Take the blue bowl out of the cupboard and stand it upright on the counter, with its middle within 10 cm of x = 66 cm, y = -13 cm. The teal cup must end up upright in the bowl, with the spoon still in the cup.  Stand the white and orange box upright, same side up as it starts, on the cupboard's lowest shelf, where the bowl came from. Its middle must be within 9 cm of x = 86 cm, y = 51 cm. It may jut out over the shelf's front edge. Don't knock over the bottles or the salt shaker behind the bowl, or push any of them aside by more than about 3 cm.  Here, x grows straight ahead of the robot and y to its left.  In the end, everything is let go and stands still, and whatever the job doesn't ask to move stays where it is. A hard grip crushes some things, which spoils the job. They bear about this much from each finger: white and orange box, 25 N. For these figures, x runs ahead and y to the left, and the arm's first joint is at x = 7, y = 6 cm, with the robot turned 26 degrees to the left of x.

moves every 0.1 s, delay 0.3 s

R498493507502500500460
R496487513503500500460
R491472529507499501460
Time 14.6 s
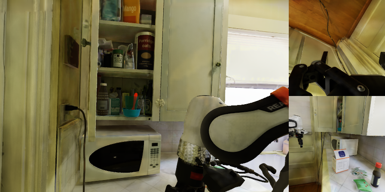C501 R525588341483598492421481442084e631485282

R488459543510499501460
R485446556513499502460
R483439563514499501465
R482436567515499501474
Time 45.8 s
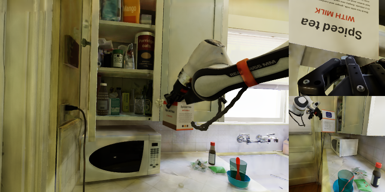C501 R528513424472567569414516451007e620482289

R402492555500479499500
R414495562501483499500
R426496566502487499500
R441495568502491500500
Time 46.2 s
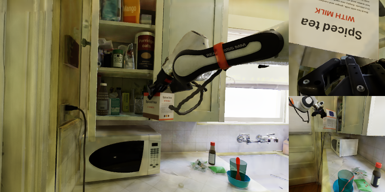C501 R503505427456567560429514432007e612482304

R451495569502493500500
R462495570502496500500
R469496571502497500500
R473497565
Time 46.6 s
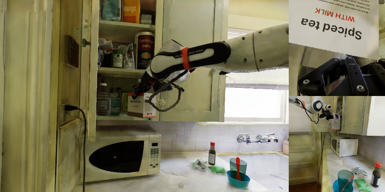C501 R484506442449568553438514423007e596487323

R475497559
R477497548503499501500
R480497539503499501500
R483497530503499501500
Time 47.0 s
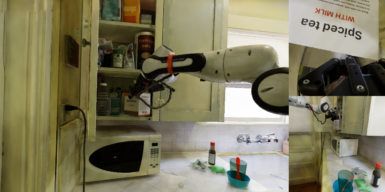C501 R478507459449569552440514422007e585497338

R486497523503499501500
R489499517503499501500
R491502512504499500500e486527515
R493507508504499500500
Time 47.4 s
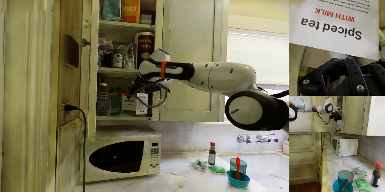C501 R475507469449569551440513421007e578509350

R494511504503499499500
R494510503503500500500
R495510503503500500500
R496507501503500500500
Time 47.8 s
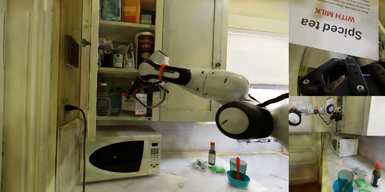C501 R474508472448568551440513421007e575516354

R497504500
R498501498
R498501498
R498502498
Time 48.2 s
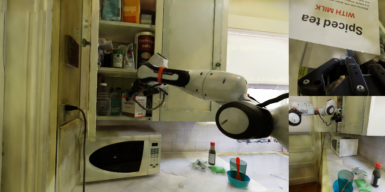C501 R473510473448568551440513421007e575516354

R498503499
R498505499
R498506498
R499506499
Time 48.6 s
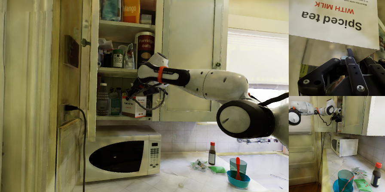C501 R473509473447567552440514421007e576515353

R499505499
R500503500
hold
hold
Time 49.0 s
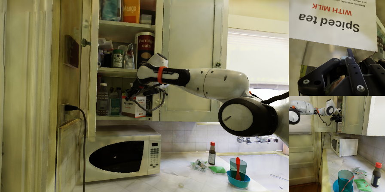C501 R472510472447567552440515421007e576513352

R501499502
hold
hold
hold
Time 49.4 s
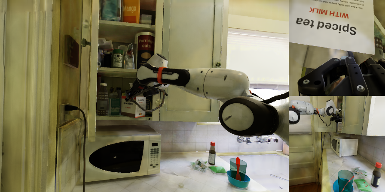C501 R472511472448567552440515421007e576513352

R500499501500500500516
R500499501500500500516
R500499501500500500513
hold
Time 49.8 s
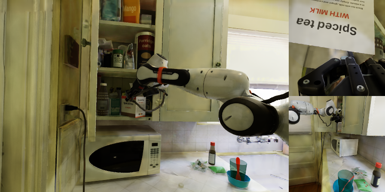C501 R472511472448567553440515421008e576513352

R504494496
R507489491
R514482482
R519477475
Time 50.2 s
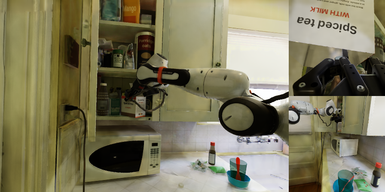C501 R472510472448567553440515421023e576512352

R526477466
R531479461
R537486453
R542493448
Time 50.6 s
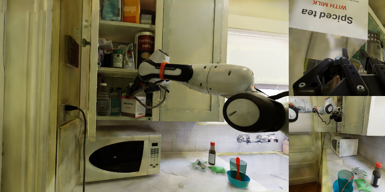C501 R474504469447566553440516421023e579508349

R540500450
R536505453
R525508465
R515510477
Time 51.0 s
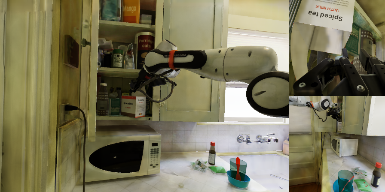C501 R482497459448566554440517422023e587496338

R508510487
R503509493
R500506496
R499504496
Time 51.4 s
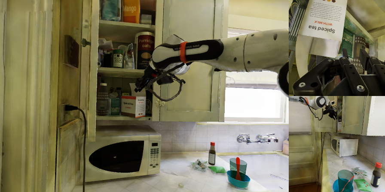C501 R489496451449568553440517422023e594489328

R499501496
R500500496
R500498497
R499499498
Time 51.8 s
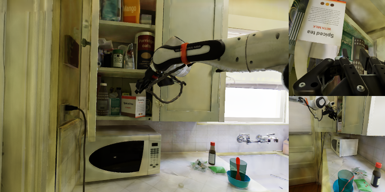C501 R490498450449568553440516422023e595488327

R498499499
R498500500
R498500501
R499500502
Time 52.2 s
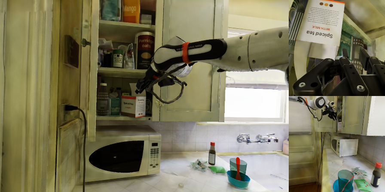C501 R490498449448567553440515421023e596488326

R499500502
R499500502
R499500502
R499500502
R499500502
R499500502
R499500502
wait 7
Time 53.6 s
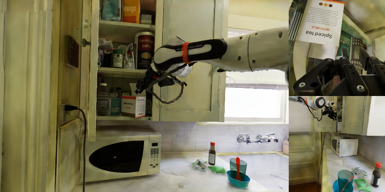C501 R490498449448567552440515421023e596488326

hold
hold
hold
hold
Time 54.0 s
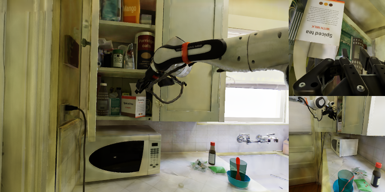C501 R490498449448567553440515421023e596488326

hold
hold
hold
hold
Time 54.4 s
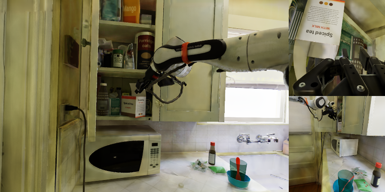C501 R490498449448567553440515421023e596488326

hold
hold
hold
hold
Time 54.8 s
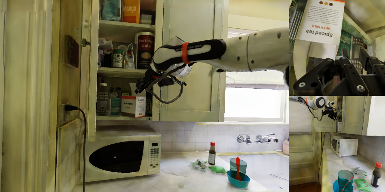C501 R490498449448567553440515421023e596488326

hold
hold
hold
hold
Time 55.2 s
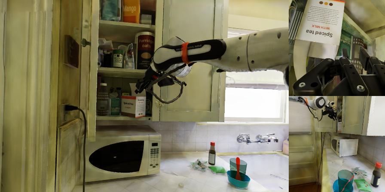C501 R490498449448567553440515421023e596488326

done
